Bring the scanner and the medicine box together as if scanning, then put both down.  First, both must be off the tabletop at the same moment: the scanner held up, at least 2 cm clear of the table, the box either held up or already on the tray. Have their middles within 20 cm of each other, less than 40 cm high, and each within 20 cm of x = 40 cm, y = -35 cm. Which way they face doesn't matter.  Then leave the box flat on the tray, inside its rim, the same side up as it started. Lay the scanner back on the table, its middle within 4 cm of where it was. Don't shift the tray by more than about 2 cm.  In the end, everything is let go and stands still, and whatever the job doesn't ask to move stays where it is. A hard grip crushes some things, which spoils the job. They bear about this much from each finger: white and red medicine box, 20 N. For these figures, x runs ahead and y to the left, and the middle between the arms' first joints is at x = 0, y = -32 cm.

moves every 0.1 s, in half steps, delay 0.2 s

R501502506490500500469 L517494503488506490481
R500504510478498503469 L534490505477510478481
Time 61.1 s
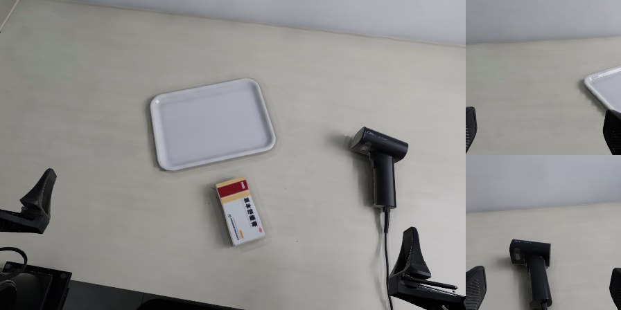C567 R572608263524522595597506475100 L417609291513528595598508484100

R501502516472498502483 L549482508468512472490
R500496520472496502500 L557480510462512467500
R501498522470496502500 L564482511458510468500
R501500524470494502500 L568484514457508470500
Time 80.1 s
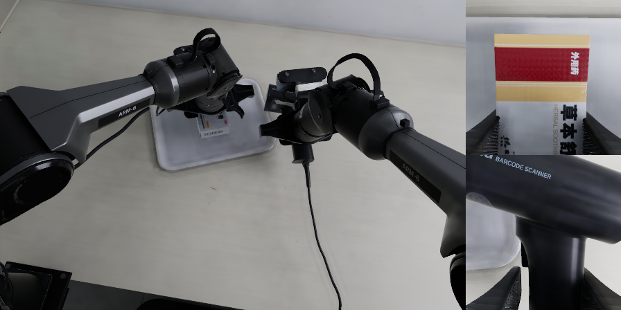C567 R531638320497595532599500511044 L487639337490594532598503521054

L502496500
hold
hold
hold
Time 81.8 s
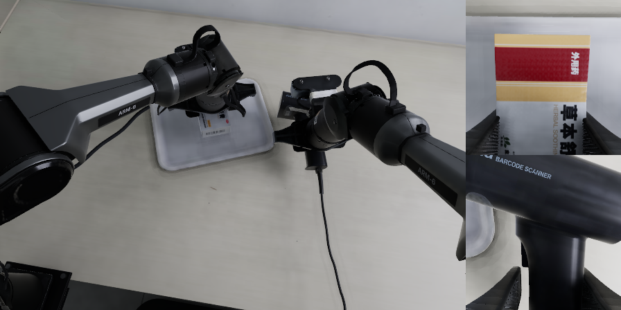C567 R539640317500595530600498508044 L487639337491595531598502521054

R577496469502512502500 L500528498
R579496467502510502500 L500530500
R575496468502510502500 L500530500
R577498467502510502500 L502528500
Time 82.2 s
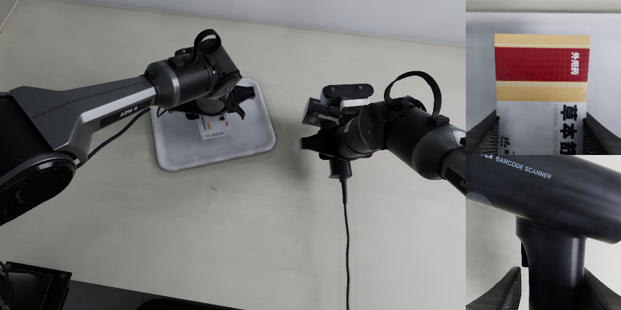C567 R551640312502595530600498502044 L487641336491595531598503521054

R578498465502510502500 L500528500
R575498468504510501500 L500528500
R569514469504508501500 L500526500
R560526473502508502500 L500524500
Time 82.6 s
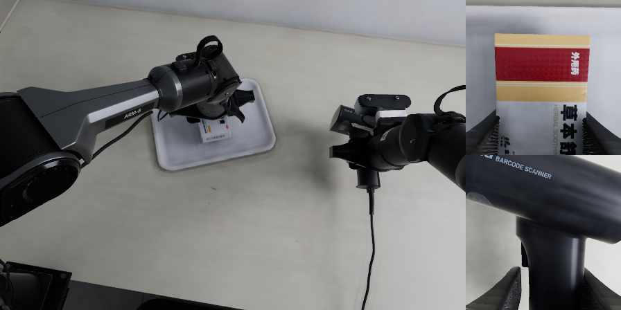C567 R564640307503595530600498495044 L487644336491595530598502522054

R550530475502506502500 L500522498
R539528480 L500520498
R523534485 L500518498
R512536489 L500516500
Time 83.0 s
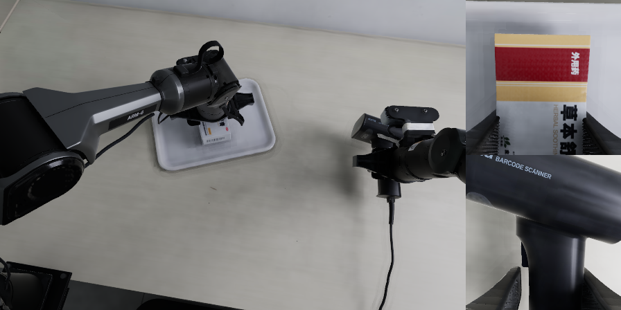C567 R574642303504595531600498492044 L487646336491595530598502522054

R506534491 L500516500
R505530493 L500516498
R505526493 L500514498
R505526493 L500514498
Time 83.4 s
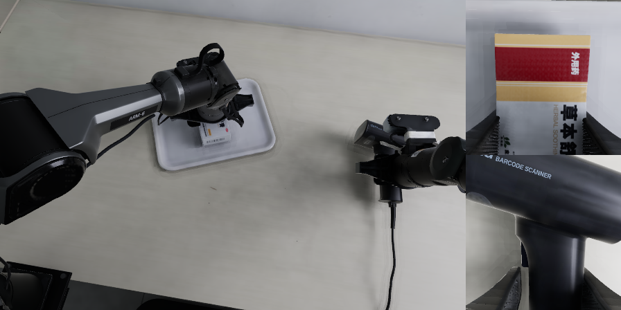C567 R576647302504595532600499492044 L487647336491595530598502522054

R504526491 L502514498
R504524491 L502514498
R504518489 L500512498
R502514489 L502512498
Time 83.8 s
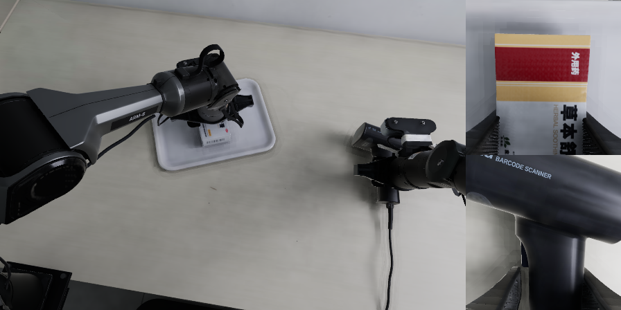C567 R576649303504595532600499492044 L487648336491595531598502522054

R502510489 L502512498
R502510489 L502510498
R502510489 L500506500
R502510489
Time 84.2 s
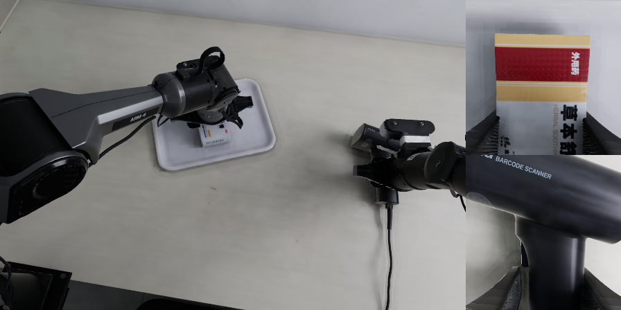C567 R576650303504595532600499492044 L487649336491595531598503522054

R502508489
R501506494
R501504496
hold
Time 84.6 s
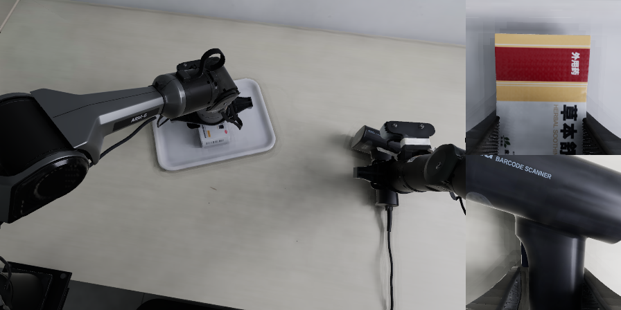C567 R576651302504595532600499491044 L487649336491595531598503522054

hold
hold
R500500498500500500523 L500498500500500500524
R500500498500500500523 L500498500500500500524
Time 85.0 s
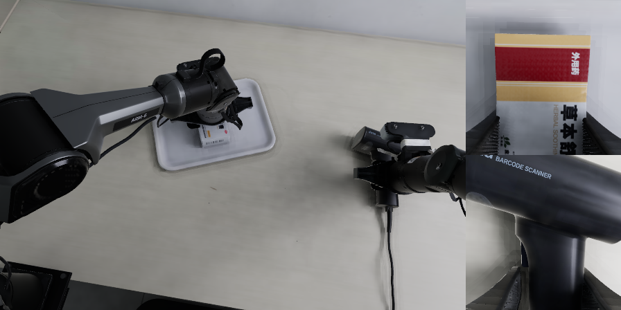C567 R577651302504595532600499491044 L487649336491595531598503522054

R498478490500500500513 L502478498500500500513
R499456484 L501458496
R496426472 L502426491
R496408462 L503398487
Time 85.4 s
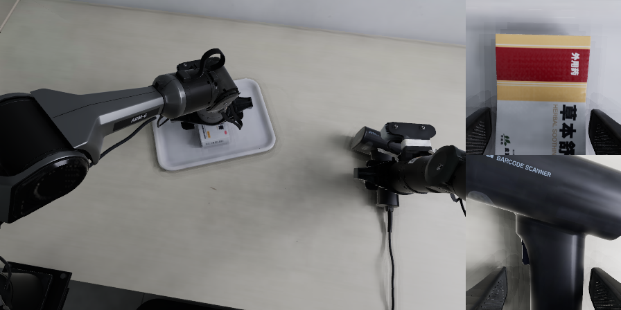C567 R577650301504595532600499491066 L487649336491595531598503522077

R495402456 L508388478
R495400456 L508390470
R498432472 L505426476
R501462487 L503460483
